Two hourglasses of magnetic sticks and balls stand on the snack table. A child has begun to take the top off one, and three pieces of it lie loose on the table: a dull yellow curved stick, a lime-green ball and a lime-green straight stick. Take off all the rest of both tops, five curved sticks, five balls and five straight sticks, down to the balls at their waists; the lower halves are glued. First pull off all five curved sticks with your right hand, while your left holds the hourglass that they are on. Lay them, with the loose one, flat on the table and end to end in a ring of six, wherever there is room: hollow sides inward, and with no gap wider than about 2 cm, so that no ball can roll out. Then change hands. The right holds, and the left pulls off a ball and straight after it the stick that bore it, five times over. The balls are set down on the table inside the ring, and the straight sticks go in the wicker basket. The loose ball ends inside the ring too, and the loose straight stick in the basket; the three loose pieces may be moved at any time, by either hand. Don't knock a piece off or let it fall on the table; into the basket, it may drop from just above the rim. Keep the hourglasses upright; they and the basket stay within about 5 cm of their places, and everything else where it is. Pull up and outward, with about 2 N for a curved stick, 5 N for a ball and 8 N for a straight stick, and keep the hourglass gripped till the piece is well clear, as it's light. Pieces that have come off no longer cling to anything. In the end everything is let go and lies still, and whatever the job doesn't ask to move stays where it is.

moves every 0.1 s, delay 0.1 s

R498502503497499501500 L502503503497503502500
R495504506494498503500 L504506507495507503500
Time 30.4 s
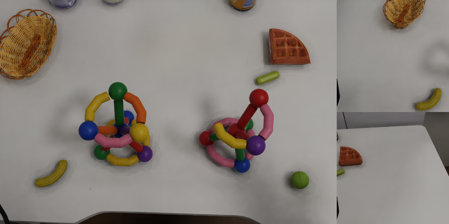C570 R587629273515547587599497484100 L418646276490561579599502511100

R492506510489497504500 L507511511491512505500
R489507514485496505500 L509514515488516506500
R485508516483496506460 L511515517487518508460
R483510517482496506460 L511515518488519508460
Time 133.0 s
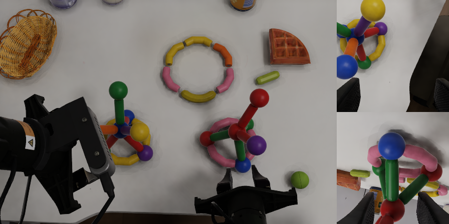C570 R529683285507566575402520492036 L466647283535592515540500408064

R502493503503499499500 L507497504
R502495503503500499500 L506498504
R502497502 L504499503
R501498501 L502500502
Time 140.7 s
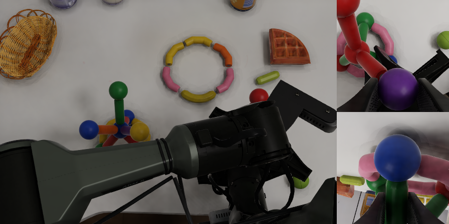C570 R530693300505563577403520490017 L535663292521595522579497439033

L500486492
L498489495
L498490495
L499490495
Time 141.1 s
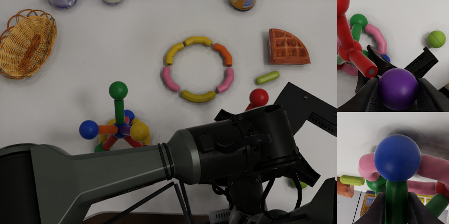C570 R530693300505563577403520490017 L536661290521595522579496439033

L499491496
L500493497
L500496498
hold
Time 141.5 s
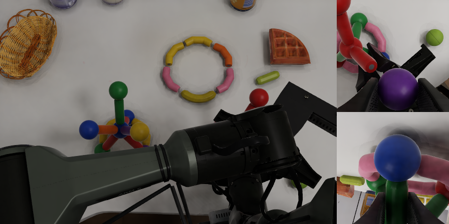C570 R530693300505563577403520490017 L535658289522595522579496439033

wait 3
L495499507
L490498514499499501490
L482498524499497502490
L475500532498497503490
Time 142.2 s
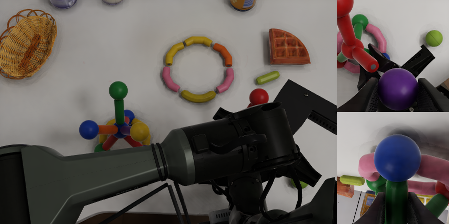C570 R530693300505563577403520490017 L535657291522595522579496439033

L472504535497496504490
L472508535496497505490
L473513534496497505490
L474516533495497505490
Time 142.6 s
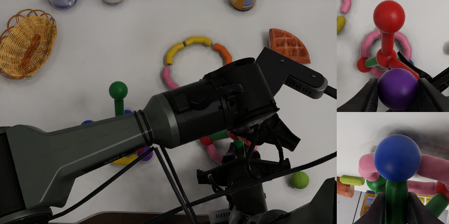C570 R530693300505563577403520490017 L527657302518596521582497443033

L476521533495497505490
L476526532495498506490
L479530532495498506490
L480531532495498506490
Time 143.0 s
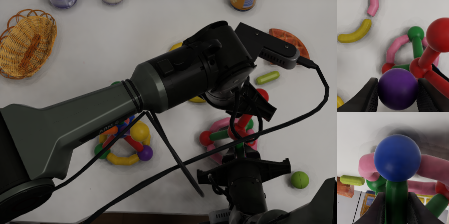C570 R530693300505563577403520490017 L519661313513597518585498447033

L481531531495498505490
L482532531495498505490
L483533530495498504490
L484534530495498503490
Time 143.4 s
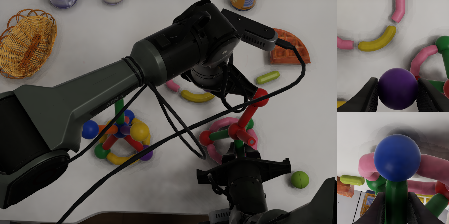C570 R530693300505563577403520490017 L514669324508599515586500449033

L484536529496498503490
L485536529497499502490
L488538529
L491538529499499500490
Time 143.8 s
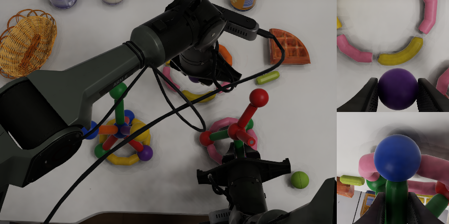C570 R530693300505563577403520490017 L509678332504599511587501451033

L494539525
L496537519
L498533514500500499490
L500529509
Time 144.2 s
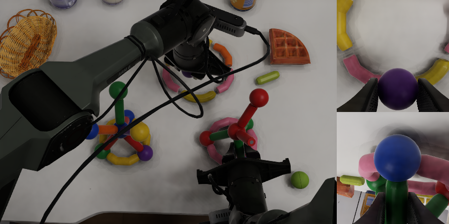C570 R530693300505563577403520490017 L506689340504599511588502453033

L501525505
L500523502
L498522501
L497521500
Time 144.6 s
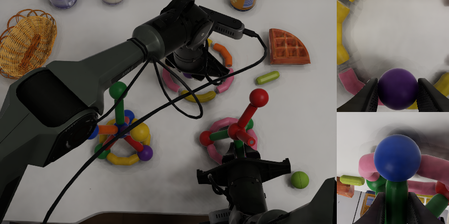C570 R530693300505563577403520490017 L507694341505599512588501453033

L497520500
L497520500
L497520500
L497518500
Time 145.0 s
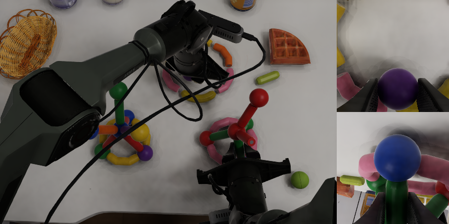C570 R530693300505563577403520490017 L507697341505599512588501453033

L497515500
L497513500
L497512500
L497511500
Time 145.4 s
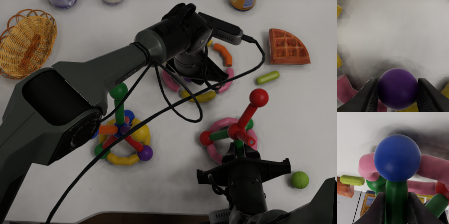C570 R530693300505563577403520490017 L507698341505599512588501453033

L497511500
L497509499
L498506499
L499502500
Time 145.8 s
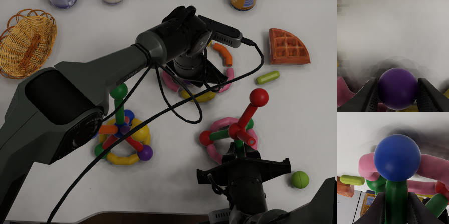C570 R530693300505563577403520490017 L507701341505599511588501452033

hold
hold
hold
L500500500500500500514
L500500500500500500508
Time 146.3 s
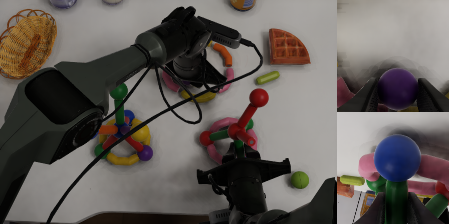C570 R530693300505563577403520490017 L507701341505599511588501452034

hold
hold
hold
hold
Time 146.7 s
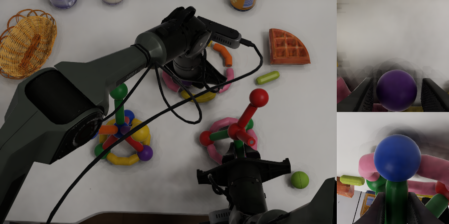C570 R530693300505563577403520490017 L507701341505599510588501452041

hold
L500491500
L500482500
L503470497499496498500
L506458495499491497500
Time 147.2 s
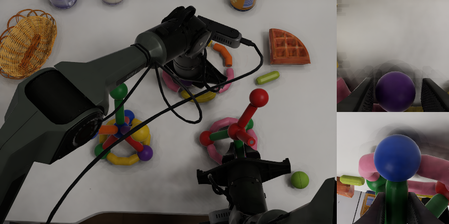C570 R530693300505563577403520490017 L507700341505599510588501452040

L511454489498484495506
L514456485497479494506
L516462477496476494500
L516466472495476494500
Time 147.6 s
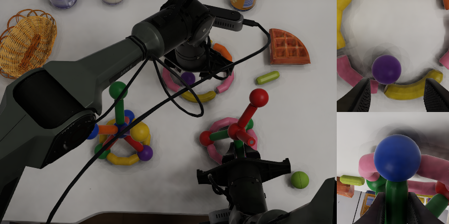C570 R530693300505563577403520490017 L509689339507599509595496468046

L515467468496475495500
L512468465496475496500
L509470462496475498500
L506471460497475498500
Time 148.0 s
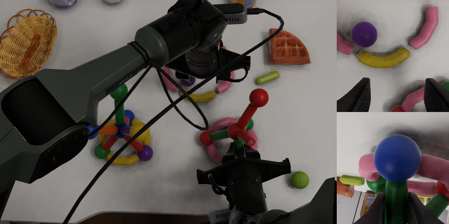C570 R530693300505563577403520490017 L514679330511599508599490496046

L505472459498476499500
L504472459499477499500
L505473460499477498500
L506475460499477498500
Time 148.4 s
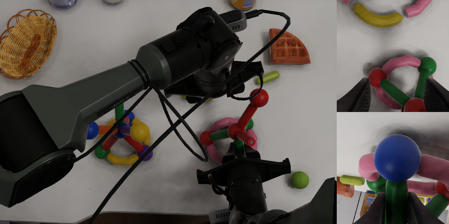C570 R530693300505563577403520490017 L517671318511599509597487522046

L511477461499477496500
L515480462498477495500
L522486465497478493500
L526491470496479492500
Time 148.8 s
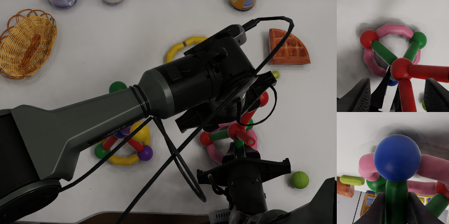C570 R530693300505563577403520490017 L522665306514598510587483546046

L519494480497485495500
L517502489498490495500
L515511495499494497500
L512513496499496498500
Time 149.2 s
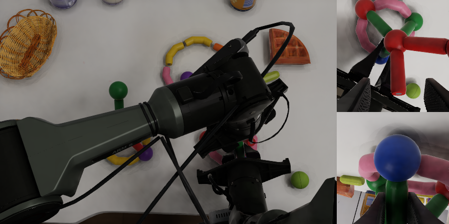C570 R530693300505563577403520490017 L527664300518598510578480560046

L509516497
L507515497
L505515498
L504515497
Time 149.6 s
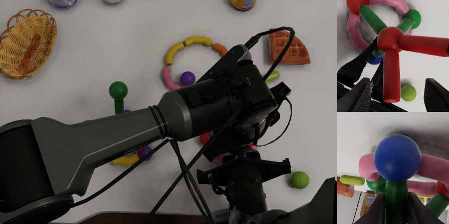C570 R530693300505563577403520490017 L530668300519598510576479562046

L503512497
L502511497
L502510497
L502511497
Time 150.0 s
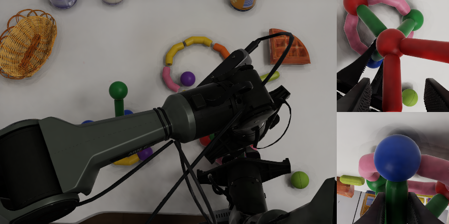C570 R530693300505563577403520490017 L531672300519598510576479562046

L502510498
L502508497
L501505497
L500503497
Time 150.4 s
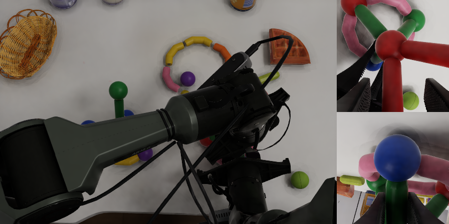C570 R530693300505563577403520490017 L531674300519598510576479562046

L500502497
L500502497
L500502497
L500502497
L500501498
hold
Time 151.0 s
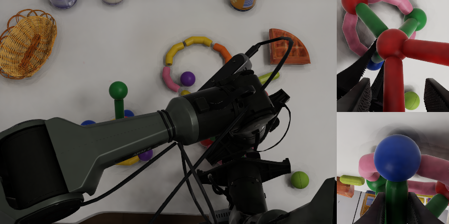C570 R530693300505563577403520490017 L532674300519598510576479562046

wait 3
L499500499
L499501497
L499501497
hold
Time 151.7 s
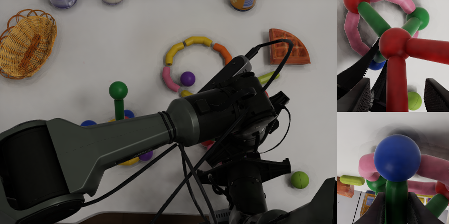C570 R530693300505563577403520490017 L531675299518598509576480562046

L501498500500500499462
L501497501500500499462
L501497501500500499475
L500498501500500500491
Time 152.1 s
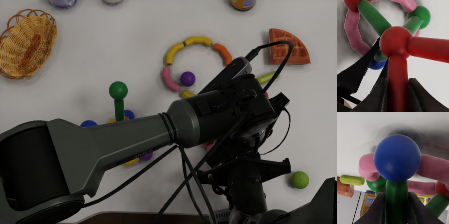C570 R530693300505563577403521490017 L531675299519598509576479562017

L499498501500500500492
L499499500500500500492
L500497499
L500496498
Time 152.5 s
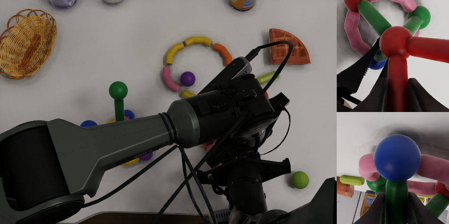C570 R530693300505563577403521490017 L531675299519598509576479562017

L501494497
L502493497
L503489494
L504484491
L506474487
L508464483
L508467484
L504479489
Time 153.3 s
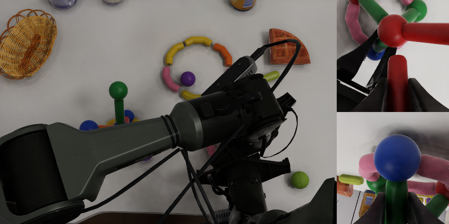C570 R530693300505563577403521489017 L533670296518598510576480562017

L500492497
L500497500
L500496500
L501496500
L501497500
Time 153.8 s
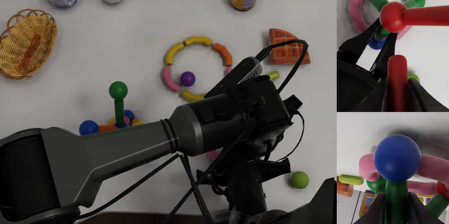C570 R530693300505563577403521490017 L533667294518598510576480562017

L501497500
L500498500
hold
hold
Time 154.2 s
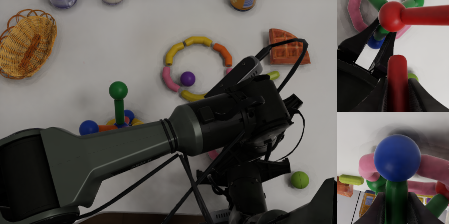C570 R530693300505563577403521490017 L533666294519598510576479562017

hold
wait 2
L494498506
L487496512500499501490
L478495520500499502490
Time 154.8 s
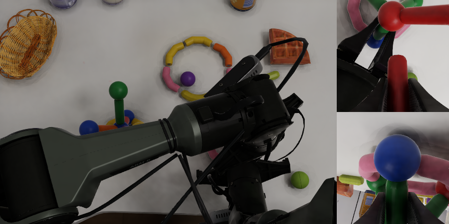C570 R530693300505563577403521490017 L533665295520598510575479562017

L470496526500498504490
L465497528500498504490
L464498528500498505490
L464498527500498504490
